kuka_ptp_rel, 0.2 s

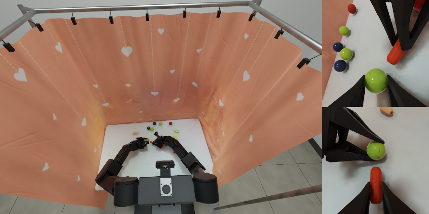R joints -27 8 39 -76 -44 24 53, 439 80 37, 18 77 -62, 84 -45 -31, 17. L joints 23 -35 -36 88 -6 -38 -8, 467 145 35, 55 -62 -56, -80 -19 -57, 33. Camera -117 26 1252, 63 -2 -78, -3 -100 -1

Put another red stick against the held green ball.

R: PTP_REL {A1 -0.14, A2 -0.12, A3 0.02, A4 0.02, A5 -0.07, A6 -0.13, A7 0.16}
R: GRIP(3.1)
L: GRIP(25.9)
